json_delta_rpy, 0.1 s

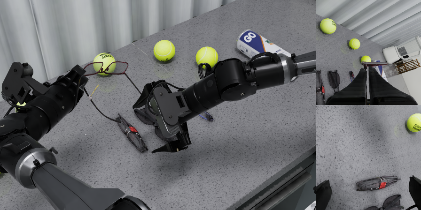R 301 42 125, 56 41 -72, 82 -20 53, 100. L 397 139 241, 54 -81 -22, -32 -44 84, 2. Camera -174 404 724, 58 -47 -67, -63 -78 0

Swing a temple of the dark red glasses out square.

{"left": {"grip": 0.00}}
